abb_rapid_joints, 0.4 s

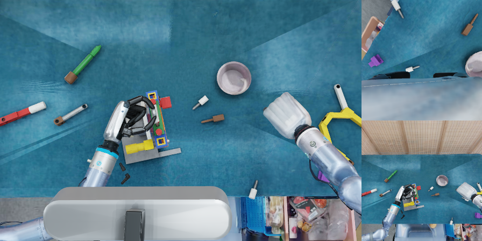R joints 20 -41 49 -112 -20 0 -87, 386 -293 230, -13 -6 -99, 73 67 -13, 36, tips -17 92 118, -34 117 143, -35 76 91, -47 74 74, -61 70 60. L joints -21 -102 -35 -116 -128 -53 -172, 402 36 262, 22 -97 10, 98 22 1, 17, tips 7 96 113, 29 108 143, 31 83 91, 43 84 73, 56 79 58. Camera 235 -33 1152, 16 0 -99, 1 -100 0
T_ROB_R: MoveAbsJ [20.5,-40.7,48.8,-112.1,-19.5,0.4,-87.0], vmax, fine, tool0;
T_ROB_R: g_MoveTo 35.9;
T_ROB_R: Set_thumb [-17.0,91.9,118.4];
T_ROB_R: Set_index [-33.7,117.5,143.2];
T_ROB_R: Set_middle [-34.7,76.3,90.9];
T_ROB_R: Set_ring [-47.1,74.2,74.3];
T_ROB_R: Set_little [-60.6,69.5,60.1];
T_ROB_L: MoveAbsJ [-20.9,-102.2,-35.0,-115.6,-127.9,-52.5,-171.9], vmax, fine, tool0;
T_ROB_L: g_MoveTo 17.4;
T_ROB_L: Set_thumb [7.2,96.4,113.4];
T_ROB_L: Set_index [29.4,108.4,143.1];
T_ROB_L: Set_middle [30.6,83.4,90.8];
T_ROB_L: Set_ring [42.9,84.4,72.6];
T_ROB_L: Set_little [56.4,78.9,58.2];

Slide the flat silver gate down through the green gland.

T_ROB_R: g_MoveTo 40.3;
T_ROB_R: Set_thumb [-16.8,92.3,117.8];
T_ROB_L: MoveAbsJ [-19.2,-103.9,-34.5,-112.6,-124.7,-50.1,-173.9], vmax, fine, tool0;
T_ROB_L: g_MoveTo 0.0;
T_ROB_L: Set_thumb [7.2,96.4,113.5];
T_ROB_L: Set_index [29.3,107.6,142.6];
